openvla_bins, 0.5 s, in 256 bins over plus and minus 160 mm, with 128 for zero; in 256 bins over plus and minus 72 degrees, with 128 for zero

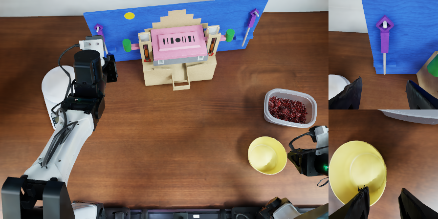R 390 137 802, -30 -6 95, 95 -1 30, 30. L -189 -153 800, -9 -63 77, 99 -11 3, 55. Camera 895, -1 -35 -94

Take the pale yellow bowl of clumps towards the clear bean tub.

128 128 128 128 128 128 81 128 128 128 128 128 128 148
